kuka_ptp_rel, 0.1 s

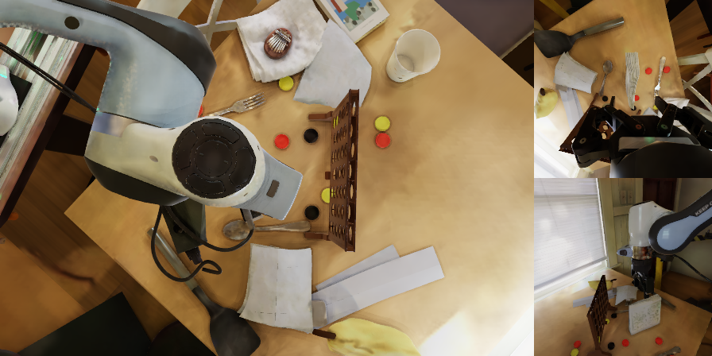R joints 13 10 -4 -117 0 127 -37, 570 92 225, 0 0 -100, -73 68 0, 88. Camera 626 81 921, -2 4 -100, 91 42 0

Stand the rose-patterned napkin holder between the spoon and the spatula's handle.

PTP_REL {A1 -0.01, A2 -0.03, A3 -0.03, A4 -0.48, A5 -0.02, A6 0.48, A7 0.09}
GRIP(86.4)
